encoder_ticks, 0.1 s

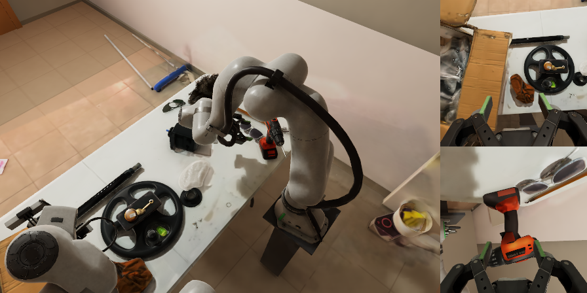R joints 17 18 -13 -131 -37 96 -11, 345 -444 149, -57 -68 -46, 70 -69 17, 82. L joints 6 -62 5 -161 1 126 11, 347 364 396, 46 2 -89, 0 -100 -2, 90. Camera -98 266 1125, 40 -45 -80, -75 -66 0
2240,2257,1905,561,1628,3137,1919,82,2117,1340,2108,218,2063,3484,2178,90

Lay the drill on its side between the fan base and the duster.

2236,2248,1902,546,1621,3147,1919,82,2117,1340,2108,218,2063,3484,2178,90
